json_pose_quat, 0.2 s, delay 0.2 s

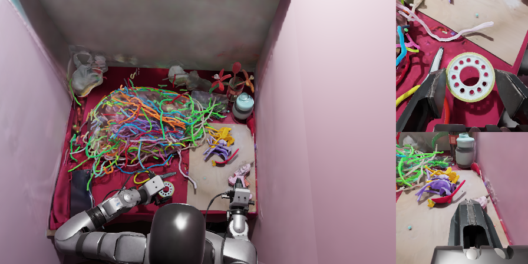R 231 -168 93, 95 -5 -30, -5 -100 0, 0. L 193 91 54, 35 -65 -67, -84 -54 7, 58. Camera 42 -20 1108, 34 1 -94, 5 -100 1
{"right": {"position": [0.231, -0.168, 0.093], "rotation": [0.013, 0.805, -0.022, 0.593], "gripper": 0.000}, "left": {"position": [0.193, 0.091, 0.054], "rotation": [0.223, 0.810, -0.427, 0.336], "gripper": 0.058}}

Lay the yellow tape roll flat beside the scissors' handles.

{"right": {"position": [0.232, -0.168, 0.093]}, "left": {"position": [0.154, 0.192, 0.058], "rotation": [0.223, 0.761, -0.525, 0.309], "gripper": 0.017}}
